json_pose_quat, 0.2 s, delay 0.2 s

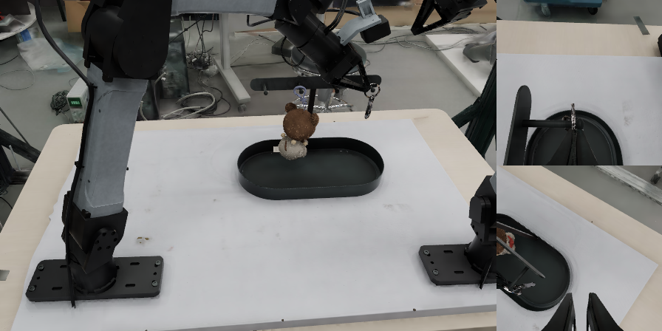R 310 -245 280, 39 42 -82, 60 -79 -12, 11. L 257 -144 197, -5 -76 -65, -100 0 9, 2. Camera -392 93 557, 77 -4 -64, -5 -100 0
{"right": {"position": [0.310, -0.245, 0.280], "rotation": [0.149, -0.908, -0.290, -0.265], "gripper": 0.011}, "left": {"position": [0.257, -0.144, 0.197], "rotation": [0.322, 0.655, -0.628, 0.268], "gripper": 0.002}}

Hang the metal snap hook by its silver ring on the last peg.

{"right": {"position": [0.310, -0.246, 0.280], "gripper": 0.010}, "left": {"position": [0.266, -0.143, 0.196], "rotation": [0.321, 0.656, -0.629, 0.265], "gripper": 0.000}}
